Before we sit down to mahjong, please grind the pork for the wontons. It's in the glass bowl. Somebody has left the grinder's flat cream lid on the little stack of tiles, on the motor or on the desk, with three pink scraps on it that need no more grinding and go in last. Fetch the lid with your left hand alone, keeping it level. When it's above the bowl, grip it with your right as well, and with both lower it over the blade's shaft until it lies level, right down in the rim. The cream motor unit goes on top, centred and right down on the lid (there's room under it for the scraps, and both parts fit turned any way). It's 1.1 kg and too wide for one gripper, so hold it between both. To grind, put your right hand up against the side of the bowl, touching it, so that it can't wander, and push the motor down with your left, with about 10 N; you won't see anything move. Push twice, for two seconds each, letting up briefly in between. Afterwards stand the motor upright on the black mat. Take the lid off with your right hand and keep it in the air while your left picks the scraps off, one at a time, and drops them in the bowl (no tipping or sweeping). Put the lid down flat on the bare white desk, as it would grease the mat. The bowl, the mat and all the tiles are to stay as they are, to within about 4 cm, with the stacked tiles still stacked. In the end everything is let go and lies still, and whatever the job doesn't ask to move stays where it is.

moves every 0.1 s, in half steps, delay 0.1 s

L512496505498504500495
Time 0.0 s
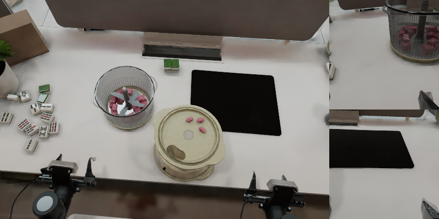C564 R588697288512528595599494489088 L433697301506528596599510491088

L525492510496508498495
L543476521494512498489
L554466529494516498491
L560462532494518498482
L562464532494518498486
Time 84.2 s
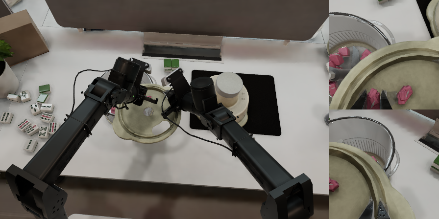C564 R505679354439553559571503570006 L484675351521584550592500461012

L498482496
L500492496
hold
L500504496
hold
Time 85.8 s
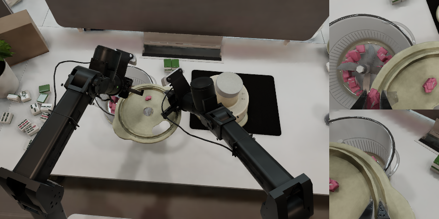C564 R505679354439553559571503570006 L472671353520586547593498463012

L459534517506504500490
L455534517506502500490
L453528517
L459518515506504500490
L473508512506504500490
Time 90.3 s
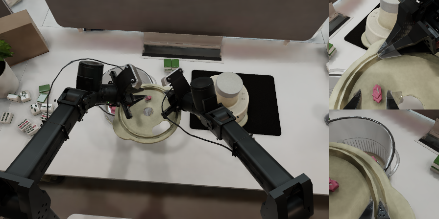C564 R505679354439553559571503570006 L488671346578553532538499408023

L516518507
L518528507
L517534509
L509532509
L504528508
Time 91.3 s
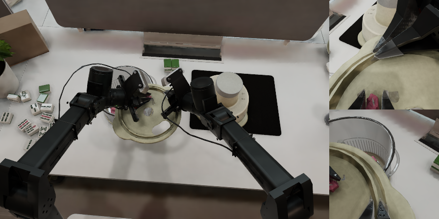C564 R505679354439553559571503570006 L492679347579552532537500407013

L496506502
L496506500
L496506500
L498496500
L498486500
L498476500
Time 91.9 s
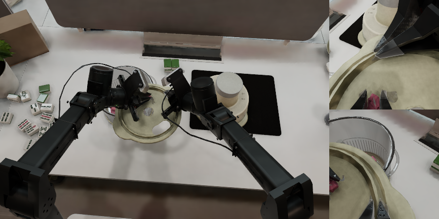C564 R505679354439553559571503570006 L492678348579553531537500407011

L498472500
L498472500
L498470500
L498478498
L498488498
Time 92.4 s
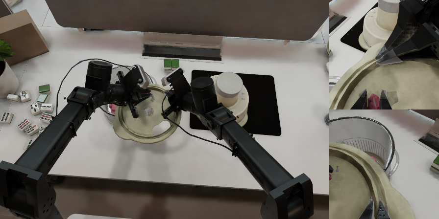C564 R505679354439553559571503570006 L492674348579554531537499407011

L500492500
L500492500
L498492500
L498492500
L500494500
L500496500
hold
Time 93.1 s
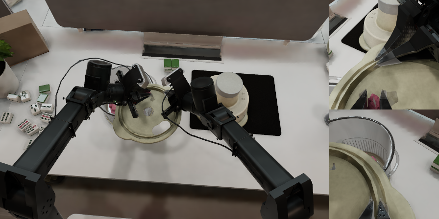C564 R505679354439553559571503570006 L492673347578554531537500407011

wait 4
L494490506
L489480513
L476476526
L466482532
L458510537
L458532539
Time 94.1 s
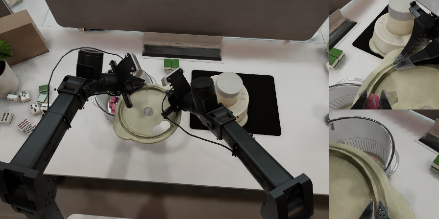C564 R505679354439553559571503570006 L487666354578553534539501408011

L468538532
L468542532
L468542534
L476538526
L477532523
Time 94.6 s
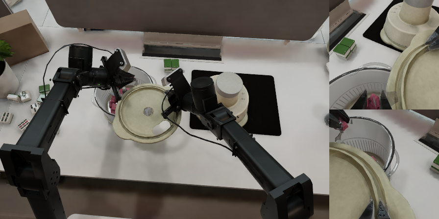C564 R505679354439553559571503570006 L476676364577554533539500408011

L479522523
L483524519
L489520509
L492514506
L493510508
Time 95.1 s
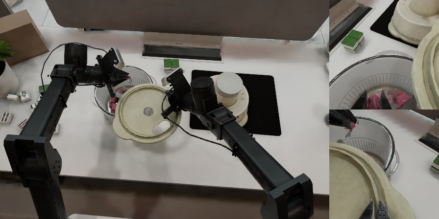C564 R505679354439553559571503570006 L472680369578554533539501408011

L493512508
L490514507
L494510502
L494510502
L494510504
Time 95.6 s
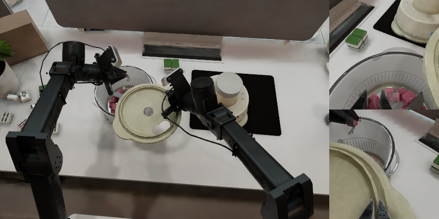C564 R505679354439553559571503570006 L470681372578554533539501408011

L494510504
L500508500498502498514
L504506496498502498513
L504504496498502498508
L502504496
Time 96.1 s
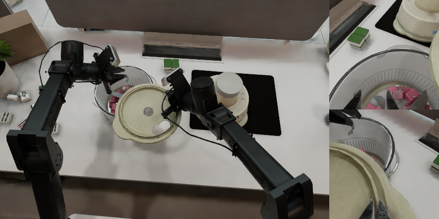C564 R505679354439553559571503570006 L469682373578554533539501408022

L502504496
L504504496
L504502498
hold
hold
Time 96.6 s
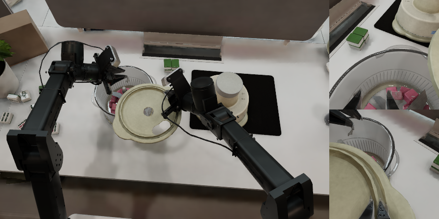C564 R505679354439553559571503570006 L469682372578554532538500408022

hold
R509498487500502500495 L498490494500500500508
R519496477500504500495 L495480488500500500508
R536496460502508502495 L486468471500494500520
R547496451502512502495 L477460455500486502517
R534496468502510500495 L480468471502488502509
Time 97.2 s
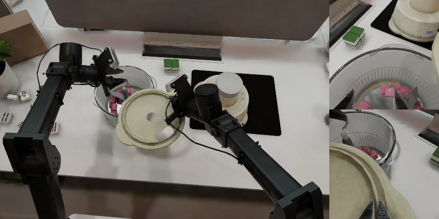C564 R510679347440553560573504569006 L468679368578554532539498408041

R534502468502512500495 L474480472502484504525
R543514457502514500495 L467490458500480504524
R549518447500514500495 L463482450500478504513
R547520451502514502495 L461474452504478504520
R545528453502514502495 L457478449500476506519
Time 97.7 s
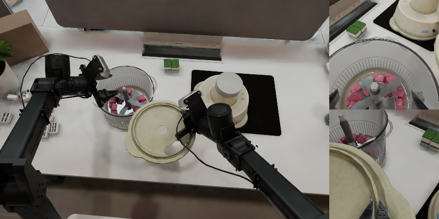C564 R520682334446553565579504562006 L461674355572555542551498414077

R543532457502514500495 L455480451500476506510
R532546470502514500495 L453476457500476504500
R523558481502516500495 L451476459498476504500
R517552487502514500495 L460480468498480504500
R506554498502514502495 L466484470498482504500
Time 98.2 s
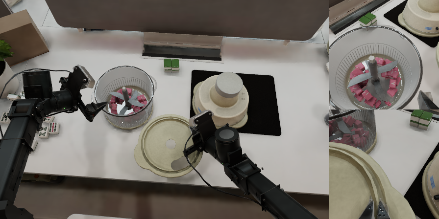C564 R528694326453554570584503553006 L452667343563557553564500423087

R498564506502516502495 L468488468496482504500
R500552506502512500495 L475490478496486504500
R500548506502512500495 L481494485498490502500
R497552510504514502495 L481496485498490502500
R496564506500514500495 L483496491498492502500
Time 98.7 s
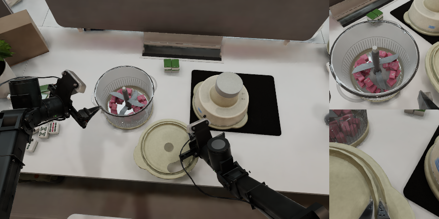C564 R526707327459553575589503546006 L447665337558558557570499429087

R498558506500514500495 L490500497498494502500
R498546508502510502495 L494504500
R498542508502508502495 L494502502
R502534506 L494502502
R504530502 L494502502
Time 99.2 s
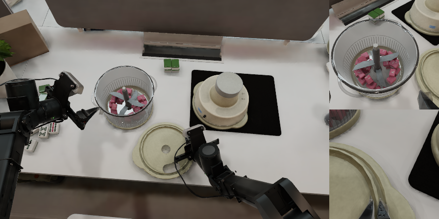C564 R525719328463553576591504541006 L447665337557558557571499430087

R504522500 L496500502
R504518500
R504510500502502498519
R504506500502502498519
R506508498500502496513
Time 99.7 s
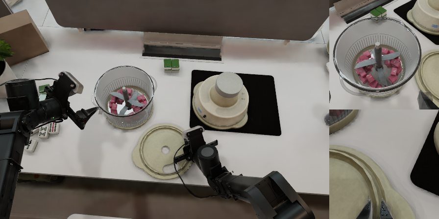C564 R525721329462551578591504541022 L446665337556559558572499430087

R508514496
R508514494
R508514494
R508512496
R506494496
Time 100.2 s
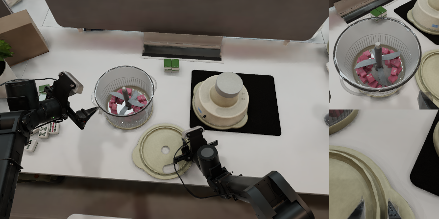C564 R525722328464551578591504540023 L446665337556559558572499430087

R506476496
R505454492
R507444488
R509444483
R509452479
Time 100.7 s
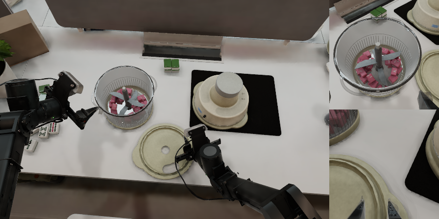C564 R527711326464551578591503540023 L446665337556559558572499430087

R509462481
R507480488
R507486490
R505482490
R505478490
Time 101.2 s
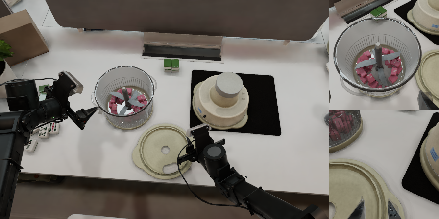C564 R528705323464552577591503540023 L446665337556559558572499430087

R505482490
R503486492
R504488494
R504488494
R504484494
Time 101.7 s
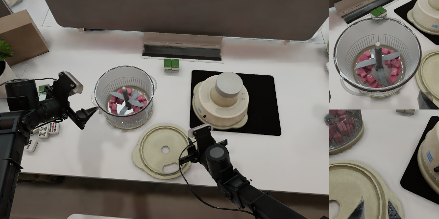C564 R529702322464552577591503541023 L446665337556559558572499430087

R504486494
R502492496
R500496498
hold
hold
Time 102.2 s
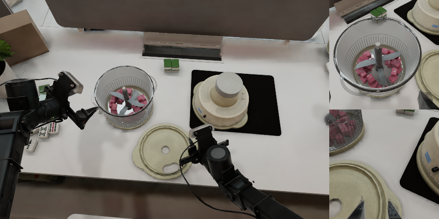C564 R529700321464553577591502541023 L446665337556559558572500430087

hold
R502496500
hold
hold
hold
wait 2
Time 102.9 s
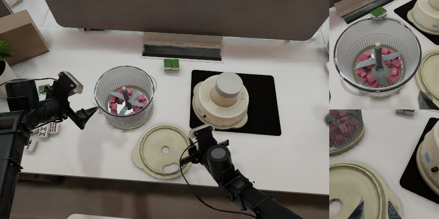C564 R529700321464552577591503540023 L446665337556559558572500430087

hold
hold
hold
hold
hold
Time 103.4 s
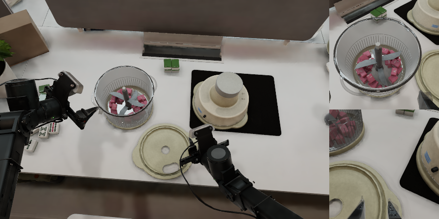C564 R529700321464552577591503540023 L446665337556559558572500430087

hold
hold
hold
hold
hold
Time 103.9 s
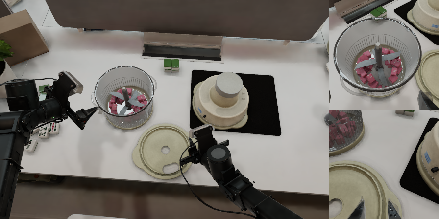C564 R529699321464552577591503540023 L446665337556559558572500430087

done
